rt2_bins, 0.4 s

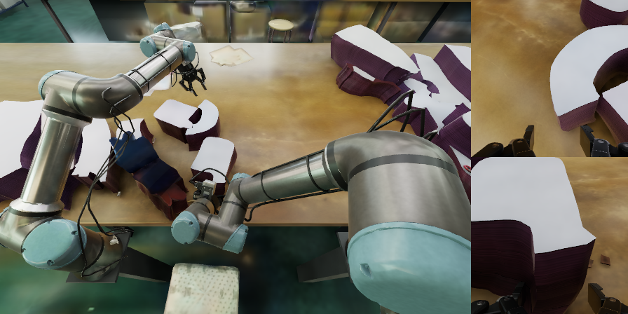R 233 65 29, 67 -20 -72, -28 -96 0, 75. L 762 181 139, -31 -47 -83, -63 75 -19, 57. Camera -112 -2 762, 58 0 -81, 0 -100 0

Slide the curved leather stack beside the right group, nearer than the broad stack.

0 130 128 126 128 128 128 38 128 128 128 128 128 128 90
